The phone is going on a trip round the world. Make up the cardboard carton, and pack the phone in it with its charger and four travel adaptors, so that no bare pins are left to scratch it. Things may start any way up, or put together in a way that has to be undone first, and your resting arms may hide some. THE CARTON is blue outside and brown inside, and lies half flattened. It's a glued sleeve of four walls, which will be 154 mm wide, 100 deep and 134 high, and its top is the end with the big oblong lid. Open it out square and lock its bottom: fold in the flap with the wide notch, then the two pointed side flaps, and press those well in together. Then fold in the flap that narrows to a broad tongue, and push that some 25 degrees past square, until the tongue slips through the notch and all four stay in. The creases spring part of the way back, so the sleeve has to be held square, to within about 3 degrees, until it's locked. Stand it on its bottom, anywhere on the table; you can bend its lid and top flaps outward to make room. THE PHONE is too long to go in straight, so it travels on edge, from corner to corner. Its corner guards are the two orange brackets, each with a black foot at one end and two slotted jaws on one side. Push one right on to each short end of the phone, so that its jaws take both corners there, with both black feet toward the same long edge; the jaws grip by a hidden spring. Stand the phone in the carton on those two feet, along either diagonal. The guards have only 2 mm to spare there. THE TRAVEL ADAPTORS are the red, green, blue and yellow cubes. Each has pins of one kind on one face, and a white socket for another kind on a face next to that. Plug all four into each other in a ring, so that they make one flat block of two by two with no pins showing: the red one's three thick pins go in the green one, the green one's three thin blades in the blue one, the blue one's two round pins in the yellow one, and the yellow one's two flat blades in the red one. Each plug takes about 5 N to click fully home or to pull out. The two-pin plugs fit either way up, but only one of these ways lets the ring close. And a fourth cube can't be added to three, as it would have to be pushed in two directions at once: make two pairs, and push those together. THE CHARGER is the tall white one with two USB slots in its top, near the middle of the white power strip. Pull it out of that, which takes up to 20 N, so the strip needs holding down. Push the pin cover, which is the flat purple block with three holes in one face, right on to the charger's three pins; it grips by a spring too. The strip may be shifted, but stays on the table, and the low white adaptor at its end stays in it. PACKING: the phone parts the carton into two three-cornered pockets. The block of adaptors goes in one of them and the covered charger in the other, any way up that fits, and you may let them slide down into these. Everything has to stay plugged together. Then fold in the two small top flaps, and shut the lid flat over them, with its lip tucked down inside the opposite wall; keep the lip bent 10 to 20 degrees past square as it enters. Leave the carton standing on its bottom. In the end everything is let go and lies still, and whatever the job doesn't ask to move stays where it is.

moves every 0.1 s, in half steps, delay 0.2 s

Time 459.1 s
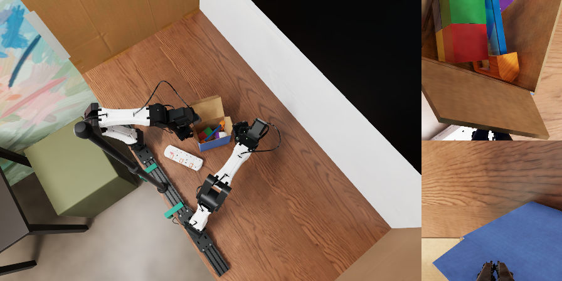C572 R534794365477572566526570433000 L485795353547588493552466422000

R433520486499496504500 L557504517
R439526488498496506500 L548510515
R454520492498496506500 L535502510
R462512495498496506500 L524494508
R480482493498496506500 L506468505
